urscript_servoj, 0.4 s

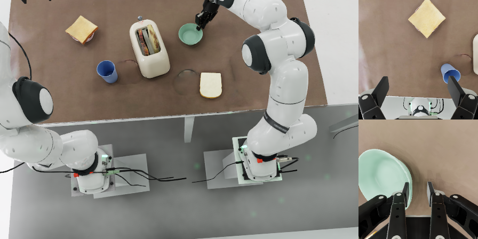R joints 11 31 1 -92 22 113 -32, 612 -177 32, -22 32 -92, 52 -76 -39, 32. L joints 9 -5 -8 -90 0 87 2, 529 450 372, 2 0 -100, 5 -100 0, 88. Camera -178 -26 1145, 27 -1 -96, -7 -100 -1
servoj([0.1986, 0.5476, 0.0130, -1.6007, 0.3899, 1.9761, -0.5615]) # right
rq_move(161) # right
servoj([0.1614, -0.0859, -0.1422, -1.5682, -0.0087, 1.5206, 0.0346]) # left
rq_move(0) # left

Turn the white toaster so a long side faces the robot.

servoj([0.1978, 0.5430, 0.0142, -1.6048, 0.3894, 1.9726, -0.5599]) # right
rq_move(162) # right
servoj([0.1599, -0.0932, -0.1430, -1.5798, -0.0117, 1.5274, 0.0410]) # left
rq_move(12) # left
